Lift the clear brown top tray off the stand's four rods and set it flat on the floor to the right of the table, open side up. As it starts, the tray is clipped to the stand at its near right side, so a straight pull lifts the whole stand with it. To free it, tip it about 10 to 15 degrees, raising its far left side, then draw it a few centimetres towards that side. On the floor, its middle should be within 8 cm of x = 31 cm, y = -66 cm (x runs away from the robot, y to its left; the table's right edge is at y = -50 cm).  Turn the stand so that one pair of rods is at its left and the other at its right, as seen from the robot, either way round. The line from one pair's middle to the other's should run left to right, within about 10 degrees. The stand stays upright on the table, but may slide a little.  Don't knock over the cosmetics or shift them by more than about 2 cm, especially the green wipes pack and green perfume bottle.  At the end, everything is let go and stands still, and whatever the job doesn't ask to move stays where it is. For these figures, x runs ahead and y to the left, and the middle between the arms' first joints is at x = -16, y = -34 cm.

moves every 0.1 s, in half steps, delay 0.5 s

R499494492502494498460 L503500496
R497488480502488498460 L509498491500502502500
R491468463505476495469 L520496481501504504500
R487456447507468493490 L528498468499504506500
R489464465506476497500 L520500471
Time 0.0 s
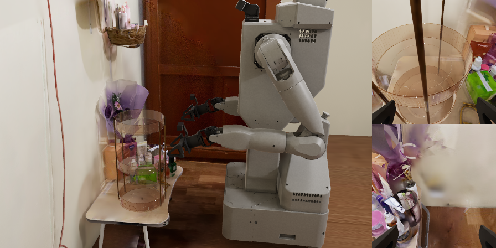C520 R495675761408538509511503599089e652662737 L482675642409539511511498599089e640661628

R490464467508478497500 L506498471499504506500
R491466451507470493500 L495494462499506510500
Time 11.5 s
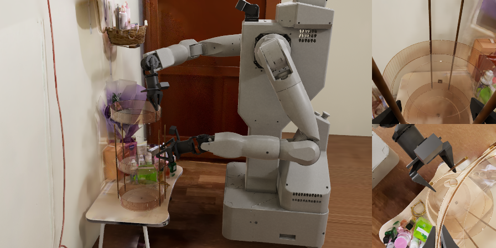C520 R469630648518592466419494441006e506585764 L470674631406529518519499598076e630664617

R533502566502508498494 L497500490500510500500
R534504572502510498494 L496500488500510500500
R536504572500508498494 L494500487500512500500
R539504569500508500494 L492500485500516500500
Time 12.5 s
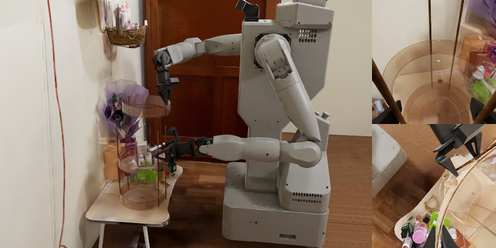C520 R481629665516593466416495447006e512585784 L470674630410529532533499594076e628662608

R527508553502506498494 L485502482500510500500
R534506560502506500494 L485502482500514500500
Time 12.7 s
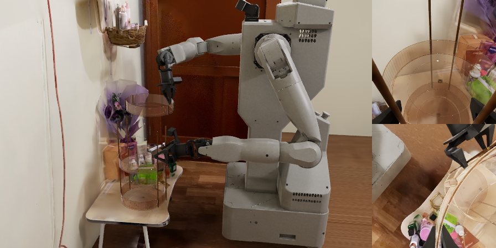C520 R483629671515593466415495448006e515585790 L470674629411528536538499593076e627661604

R549504564502506498494 L485502480500518500500
R529506555502506498494 L488502483500512498500
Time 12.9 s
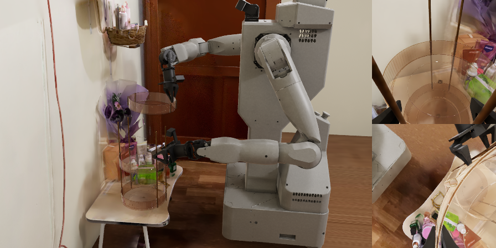C520 R487628675515593466414495449006e518586794 L470674628414528542544499590076e625661600

R525508553500508498494 L486502486500512498500
R532508558500508498494 L484502486500516500500
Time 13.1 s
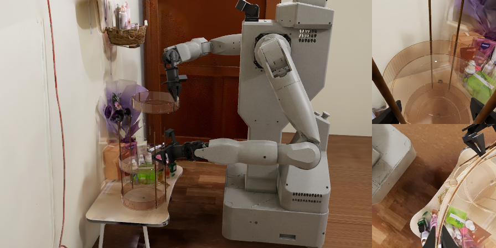C520 R490629680515593466413496451006e521587800 L469674627416529546548500588076e623660596

R545510567502506498494 L482502484500520500500
R529510553502506498494 L486502486500512498500
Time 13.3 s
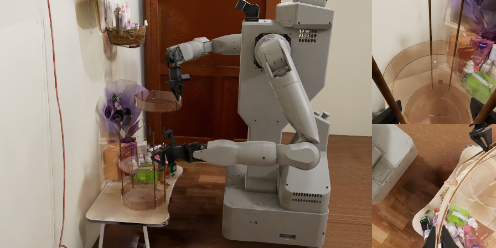C520 R494628685514593466413496451006e525586804 L468674625419528551553500585076e621659593

R523518553502508500494 L486500486500512498500
R530526557502510500494 L484500488500516500500
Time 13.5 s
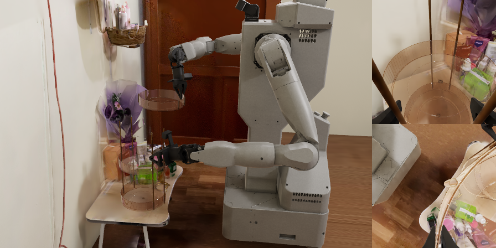C520 R496629691514593466411497454006e529586810 L467674624421529555557500582076e618658589

R541532563502510498494 L482502484500520500500
R527526553501510496494 L482500486500512500500
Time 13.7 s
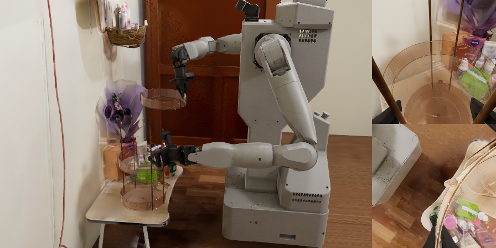C520 R500629695514593465411496455006e533586814 L466674623425528560562500578076e616657586

R521534552502510498494 L483498490500512500500
R523542553500510498494 L481498492500514500500
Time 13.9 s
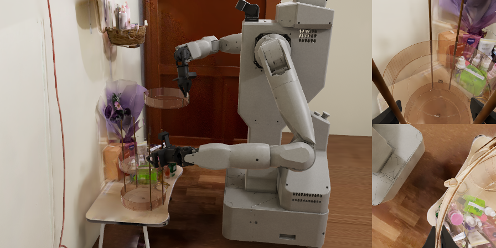C520 R502630701513593465410497458006e538586819 L465674622428529563566500575076e613656583

R530548561500512498494 L479500491500518500500
R523538549501510496494 L483500492500512500500
